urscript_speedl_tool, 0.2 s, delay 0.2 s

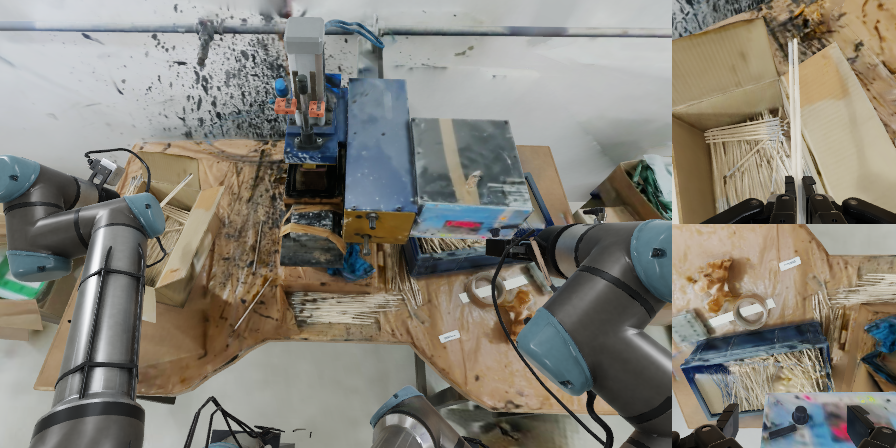R 315 578 286, 0 88 48, -100 -2 4, 87. L -445 733 438, 19 93 31, 85 0 -52, 8. Camera 996, 0 87 50, 100 0 0

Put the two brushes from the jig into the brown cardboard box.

speedl(in_tool([0.000, 0.000, 0.000, 0.00, 0.00, 0.00]), a=5) # right
rq_move(1) # right
speedl(in_tool([-0.001, 0.004, -0.001, -0.01, 0.01, 0.02]), a=5) # left
rq_move(255) # left
